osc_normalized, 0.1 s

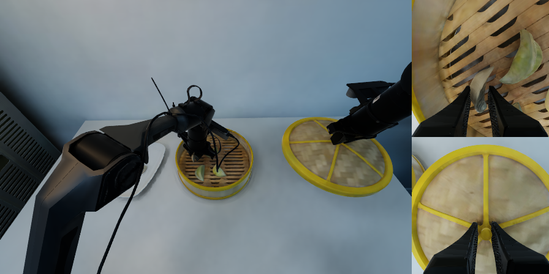R 333 -316 194, 31 4 -95, 10 -100 -1, 18. L 414 69 40, 14 13 -98, -58 -79 -19, 22. Camera 17 15 549, 69 3 -73, -1 -100 -4

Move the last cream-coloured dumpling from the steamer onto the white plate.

[0.000, 0.000, 0.000, 0.000, 0.000, 0.000, 1.00, 0.000, 0.003, -0.001, 0.000, 0.002, 0.008, 1.00]
